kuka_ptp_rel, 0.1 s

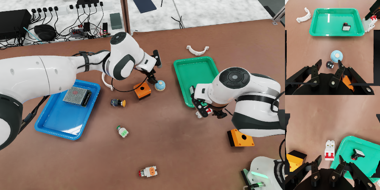R joints -4 1 35 -156 -31 150 -49, 322 -361 71, 8 -24 -97, 94 33 0, 69. L joints -24 67 -35 -66 16 144 45, 554 -116 63, -1 -47 -88, -100 1 1, 65. Camera 144 10 723, 42 -5 -91, -14 -99 -1

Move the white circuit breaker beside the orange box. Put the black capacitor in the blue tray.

R: PTP_REL {A1 0.18, A2 0.56, A3 -0.24, A4 0.21, A5 -1.08, A6 -0.07, A7 1.05}
R: GRIP(65.4)
L: PTP_REL {A1 -0.31, A2 0.46, A3 0.31, A4 0.49, A5 -0.02, A6 -0.03, A7 -0.05}
L: GRIP(65.3)
